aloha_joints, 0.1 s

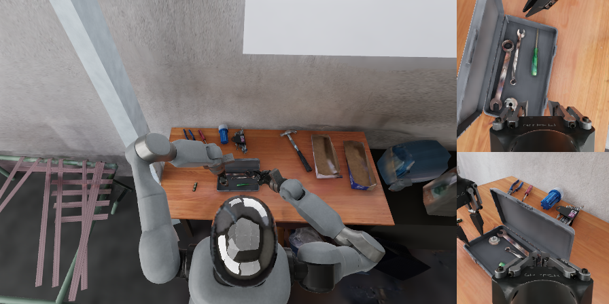R joints -42 43 -18 107 44 -36 2, 536 -82 118, 64 49 -59, 65 -75 8, 7. L joints -40 -71 116 -88 -89 27 20, 488 59 82, 5 -23 -97, -97 -24 0, 36. Camera -151 22 1343, 55 2 -83, 4 -100 -1
[-0.701, -1.235, 2.025, -1.534, -1.561, 0.480, 0.352, 0.36, -0.740, 0.757, -0.322, 1.865, 0.774, -0.621, 0.043, 0.07]

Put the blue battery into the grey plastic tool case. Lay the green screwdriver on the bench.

[-0.677, -1.298, 2.000, -1.477, -1.575, 0.499, 0.362, 0.35, -0.683, 0.712, -0.351, 1.848, 0.766, -0.646, -0.036, 0.08]
